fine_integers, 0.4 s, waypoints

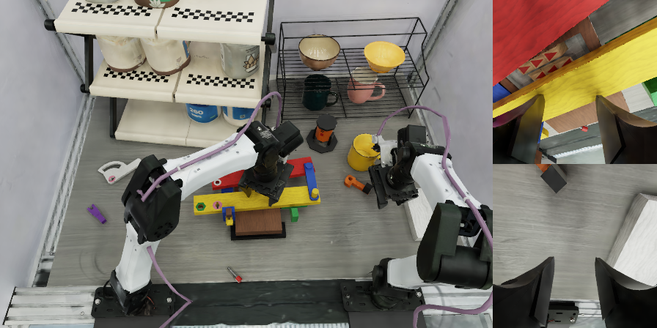R 231 -358 72, 23 -2 -97, 16 -98 6, 45. L 242 -16 103, 17 -9 -98, -45 -89 0, 57. Camera -193 21 953, 53 0 -85, -2 -100 -1
23052,-35753,7224,30654,2616,3562,4487,24199,-1595,10270,29971,-7162,2849,5677

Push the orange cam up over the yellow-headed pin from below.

26012,-36304,8701,30929,11820,9521,4532,24002,-1889,9474,29955,-7156,2574,5630
